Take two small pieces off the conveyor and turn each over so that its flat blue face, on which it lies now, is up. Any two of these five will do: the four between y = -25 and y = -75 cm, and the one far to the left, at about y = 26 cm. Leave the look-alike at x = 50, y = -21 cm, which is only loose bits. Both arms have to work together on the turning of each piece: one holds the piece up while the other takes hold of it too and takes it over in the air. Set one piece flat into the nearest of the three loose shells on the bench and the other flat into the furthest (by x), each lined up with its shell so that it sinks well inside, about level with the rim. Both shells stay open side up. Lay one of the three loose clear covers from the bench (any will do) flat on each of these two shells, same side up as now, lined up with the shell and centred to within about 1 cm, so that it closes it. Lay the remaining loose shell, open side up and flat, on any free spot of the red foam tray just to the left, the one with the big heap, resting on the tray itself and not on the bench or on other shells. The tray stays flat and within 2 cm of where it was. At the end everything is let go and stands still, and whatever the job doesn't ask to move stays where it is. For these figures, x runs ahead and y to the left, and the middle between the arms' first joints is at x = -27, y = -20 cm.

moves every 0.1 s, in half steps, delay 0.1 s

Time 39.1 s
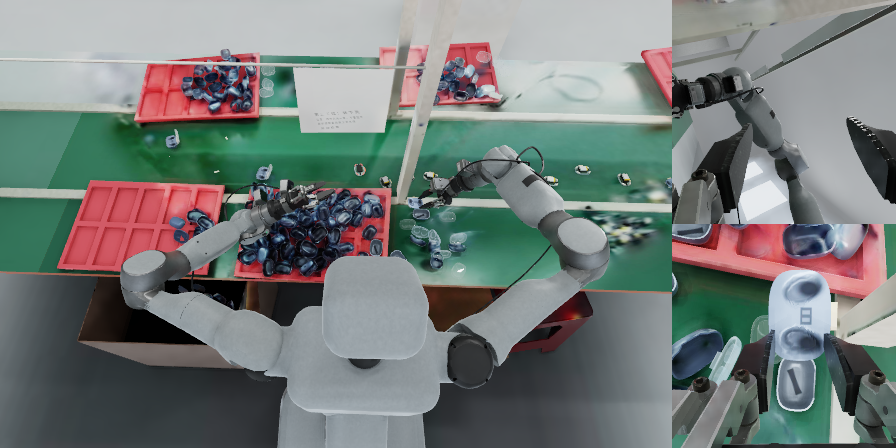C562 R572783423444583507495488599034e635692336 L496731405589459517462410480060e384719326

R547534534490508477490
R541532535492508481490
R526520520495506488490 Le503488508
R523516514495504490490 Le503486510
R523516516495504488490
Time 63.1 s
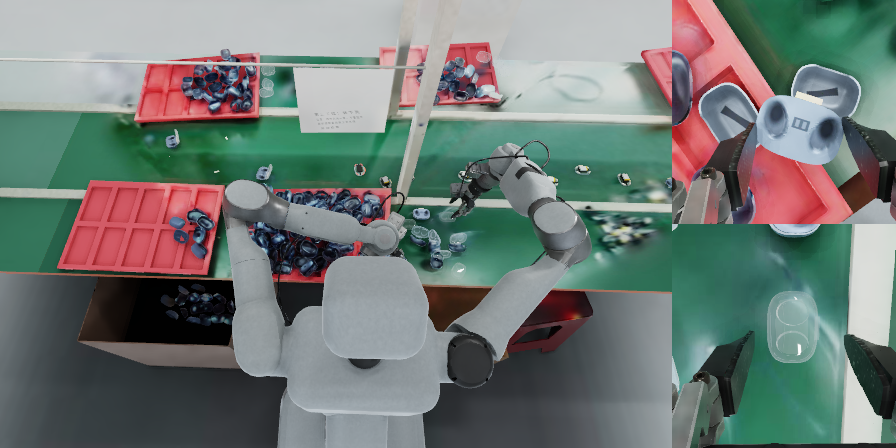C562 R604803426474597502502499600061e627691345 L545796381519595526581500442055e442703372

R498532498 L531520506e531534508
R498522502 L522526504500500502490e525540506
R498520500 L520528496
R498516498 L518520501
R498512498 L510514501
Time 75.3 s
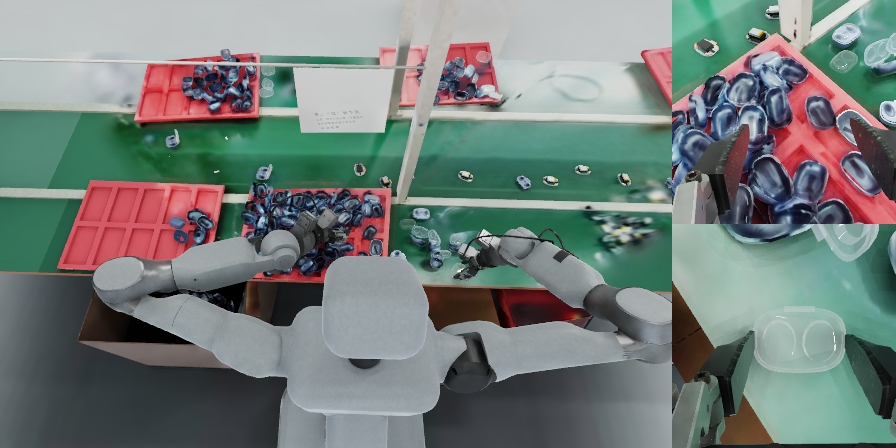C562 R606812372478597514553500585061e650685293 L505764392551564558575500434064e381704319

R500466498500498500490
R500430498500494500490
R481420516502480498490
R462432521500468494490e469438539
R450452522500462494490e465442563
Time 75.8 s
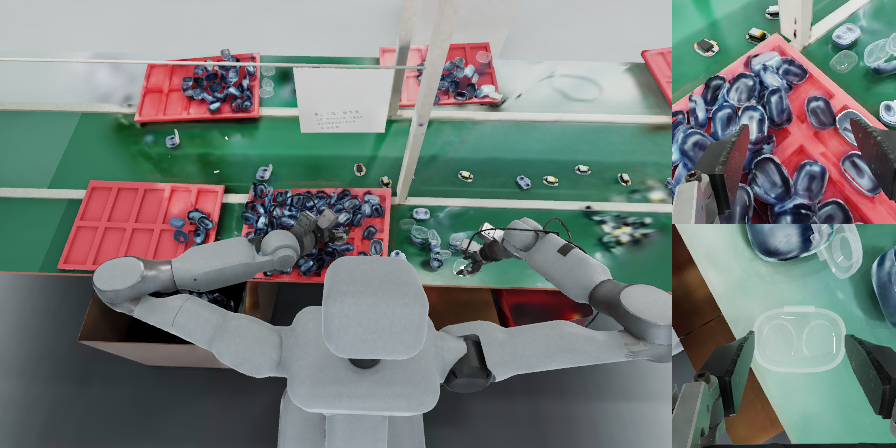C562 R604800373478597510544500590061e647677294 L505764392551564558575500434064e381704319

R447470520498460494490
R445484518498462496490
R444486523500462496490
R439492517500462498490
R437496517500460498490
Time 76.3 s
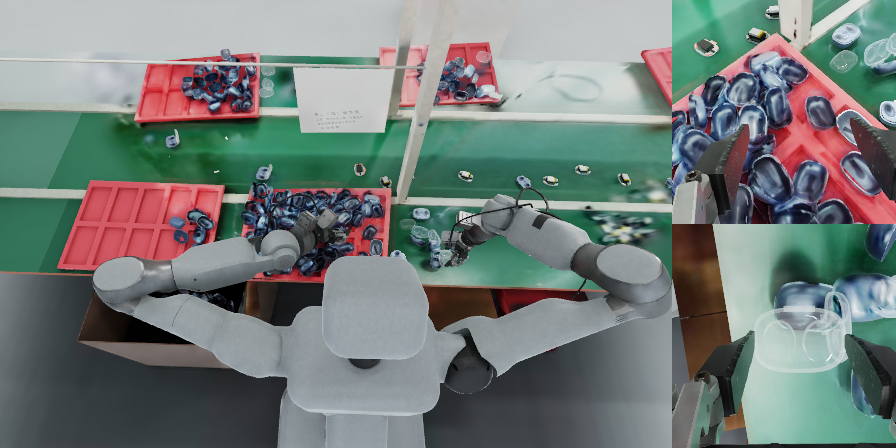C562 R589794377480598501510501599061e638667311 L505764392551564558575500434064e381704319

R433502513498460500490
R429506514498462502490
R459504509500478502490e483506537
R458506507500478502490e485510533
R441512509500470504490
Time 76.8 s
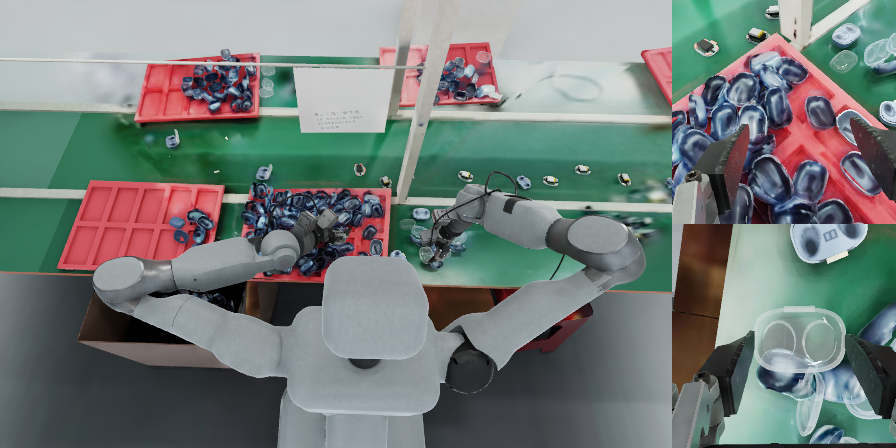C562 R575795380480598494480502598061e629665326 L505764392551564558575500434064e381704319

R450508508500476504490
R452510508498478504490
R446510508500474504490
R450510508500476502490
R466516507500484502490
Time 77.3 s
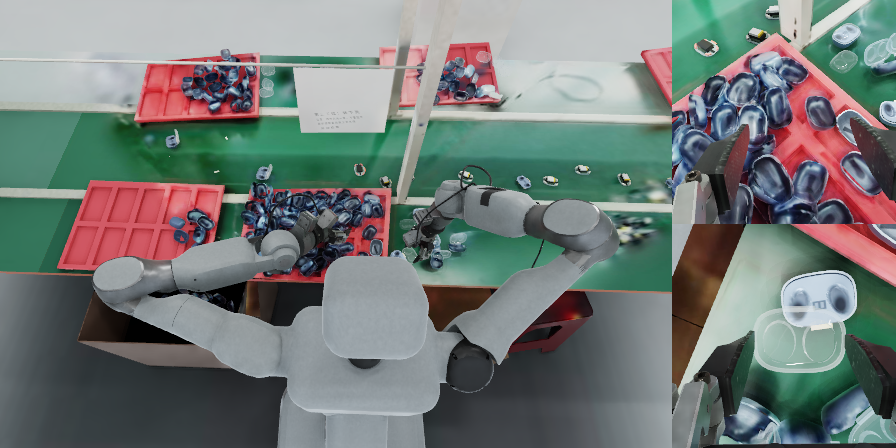C562 R561798381479597489458501591061e622667336 L505764392551564558575500434064e381704319

R478522506500490502490
R484524503500492502490
R486518503500494502490
R488514503500496500490
R490510505500496500490
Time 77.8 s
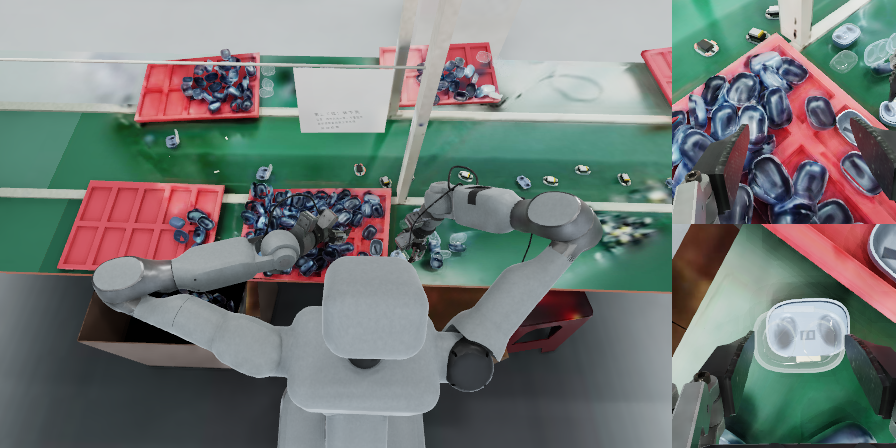C562 R556803381478597487451501587061e618670343 L505764392551564558575500434064e381704319

R490510505500496500490
R492510505502496502490
R490510505502494502490
R492506503
R496502504
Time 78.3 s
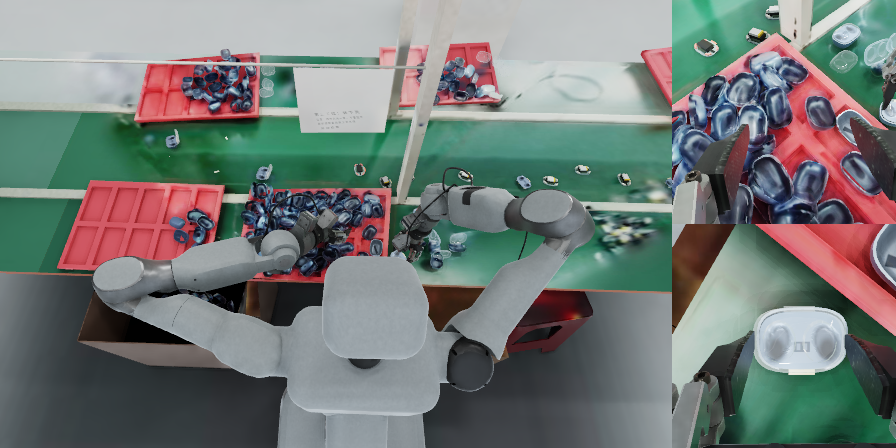C562 R554806381478597486448501585061e616672345 L505764392551564558575500434064e381704319

R498498504
R498498504
R498498502
R498498502
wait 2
R500498502500500500514
R500498502500500500511
R500498502500500500508
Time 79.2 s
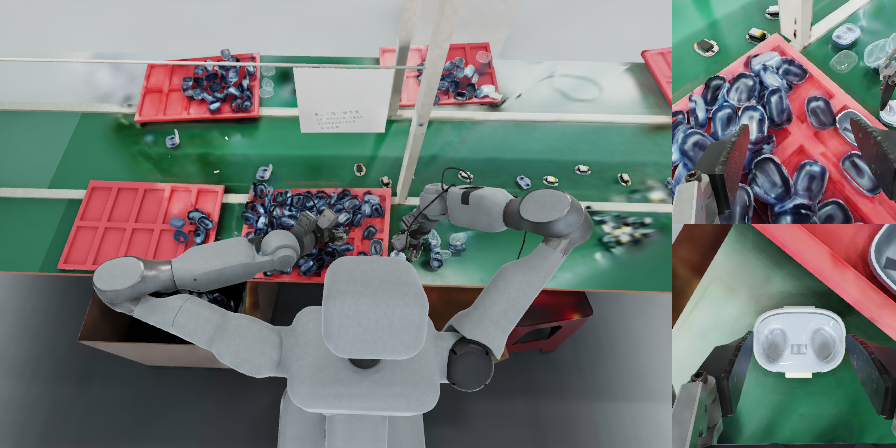C562 R554806382478597486447500585066e616672345 L505764392551564558575500434064e381704319

hold
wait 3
R502464500
R504428500
R516406505
R532402503
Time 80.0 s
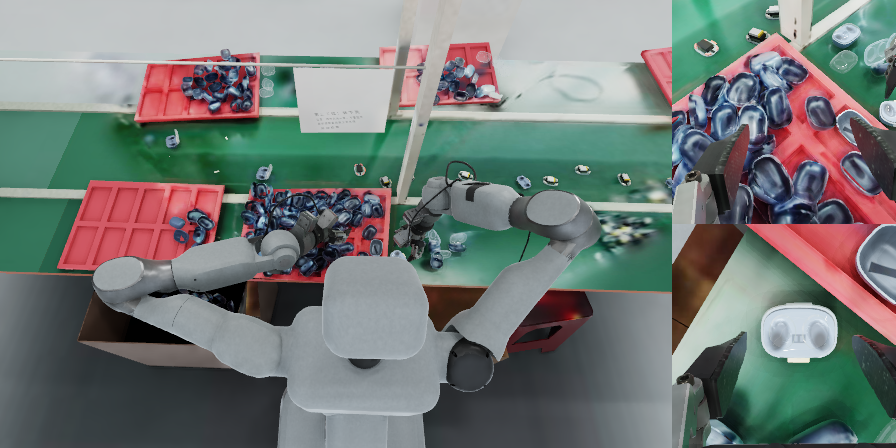C562 R555797382479597486447501585071e618668341 L505764392551564558575500434064e381704319

R545400506
R549400506
R531440508e525492462
R511482507e515504487
hold
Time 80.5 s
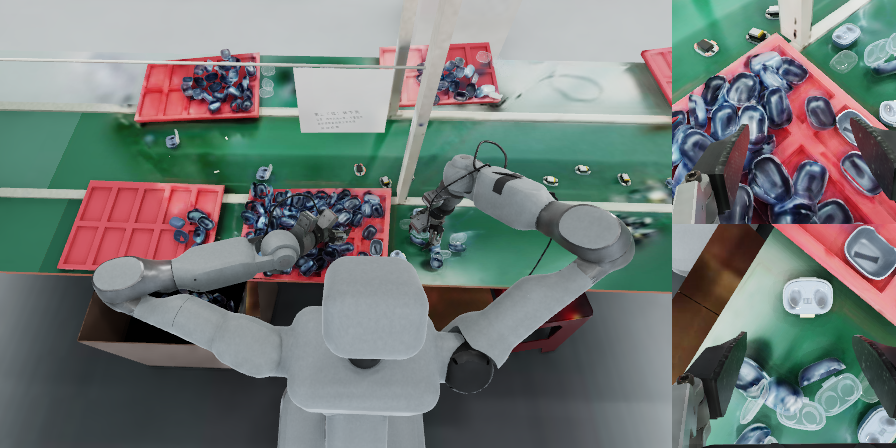C562 R564776383478597486447500585071e624661328 L505764392551564558575500434064e381704319

R500504498
hold
hold
hold
hold
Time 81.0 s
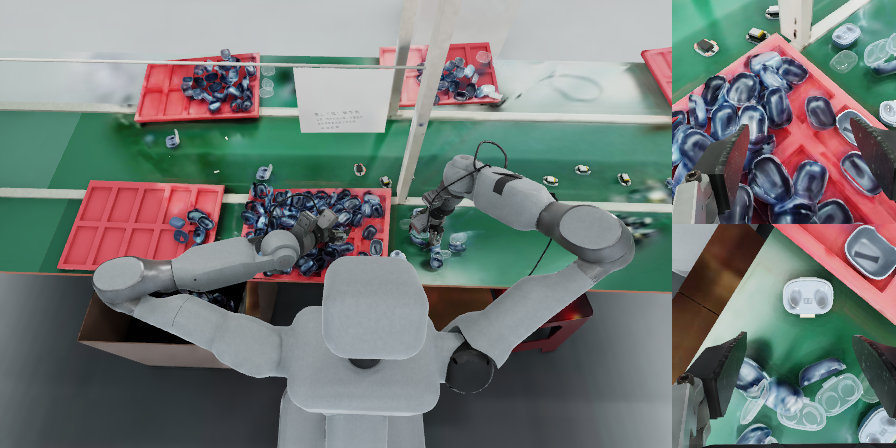C562 R564776383478597486447500585071e624661328 L505764392551564558575500434064e381704319

hold
hold
hold
hold
hold
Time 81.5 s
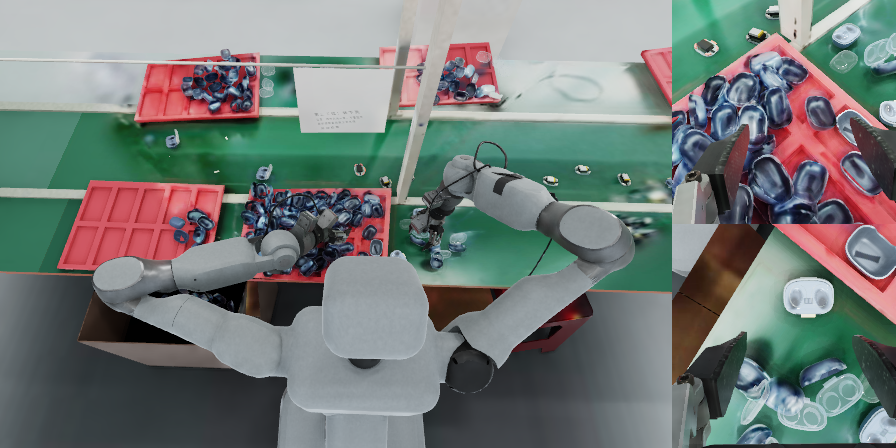C562 R564776383478597486447500585071e624661328 L505764392551564558575500434064e381704319

hold
hold
hold
hold
hold
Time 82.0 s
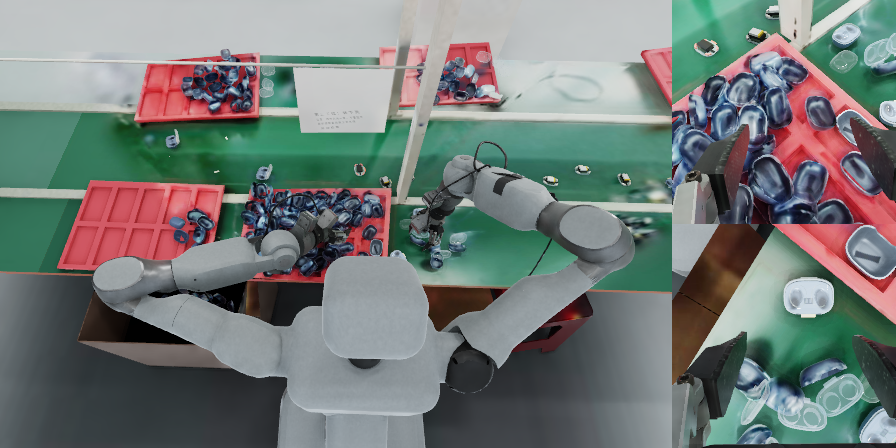C562 R564776383478597486447500585071e624661328 L505764392551564558575500434064e381704319

done
